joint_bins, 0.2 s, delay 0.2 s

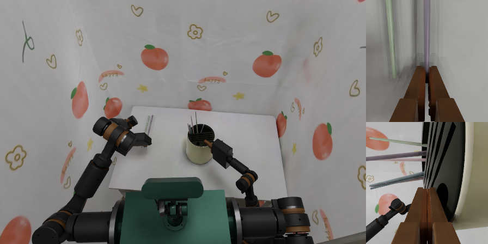R joints 96 -102 62 127 13 -59 -107, 421 -152 206, 74 65 -16, -12 -11 -99, 0. L joints -39 123 -94 92 -64 28 30, 512 200 29, 18 -28 -95, -12 -96 26, 2. Camera -144 -33 1207, 57 0 -82, -2 -100 -2

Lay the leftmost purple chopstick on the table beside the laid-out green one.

128 128 128 128 128 128 128 0 129 128 128 128 128 127 129 0
